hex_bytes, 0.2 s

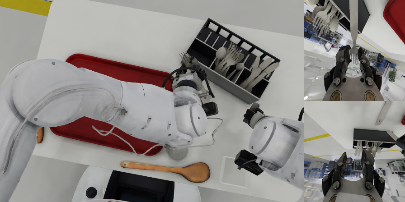R 293 767 86, 20 92 32, -88 3 47, 44. L 111 802 239, 18 66 73, -88 44 -18, 20. Camera 998, 0 99 17, 100 0 0

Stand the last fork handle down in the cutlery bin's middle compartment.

8008008008008008009FA7D96D980B8D07AA995FFF
